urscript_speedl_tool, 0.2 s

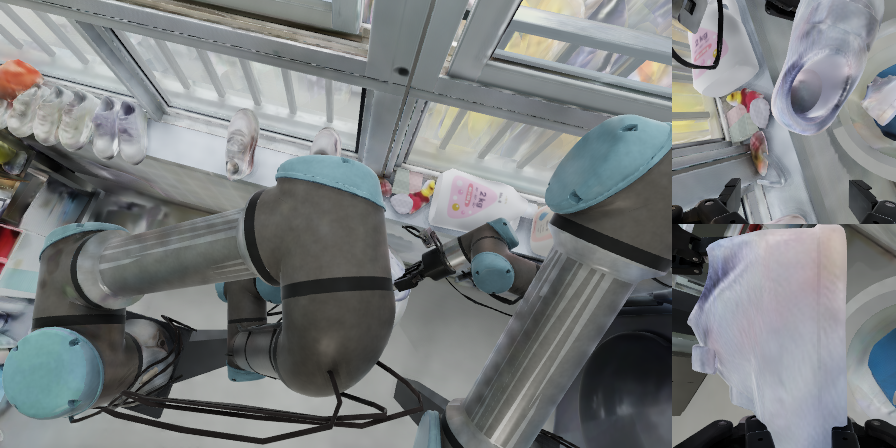R 144 980 113, -74 60 -30, 43 77 47, 41. L 14 904 231, 38 78 49, -50 62 -60, 87. Camera 1097, 0 96 27, 100 0 0

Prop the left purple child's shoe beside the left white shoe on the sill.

speedl(in_tool([0.000, 0.000, 0.000, 0.00, 0.00, 0.00]), a=5) # right
rq_move(251) # right
speedl(in_tool([0.128, 0.005, -0.059, 0.16, 0.16, 1.10]), a=5) # left
rq_move(1) # left
